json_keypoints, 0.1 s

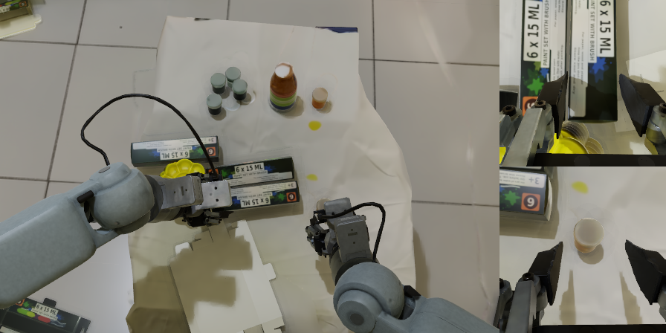R 537 -142 11, 68 11 -72, 25 -96 9, 54. L 557 45 0, 34 -48 -81, -94 -18 -29, 44. Camera 125 -22 1113, 41 3 -91, 7 -100 0
{"right": {"points": [455.2, -155.0, 97.9, 527.8, -106.4, 7.7, 546.1, -177.9, 14.3]}, "left": {"points": [516.2, 103.1, 96.8, 527.4, 39.5, -9.2, 587.4, 51.2, 9.3]}}

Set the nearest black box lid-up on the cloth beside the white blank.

{"right": {"points": [434.5, -154.8, 102.1, 512.1, -107.8, 15.2, 534.7, -177.1, 29.7]}, "left": {"points": [514.0, 100.8, 122.2, 527.3, 36.8, 17.4, 582.6, 47.5, 34.4]}}
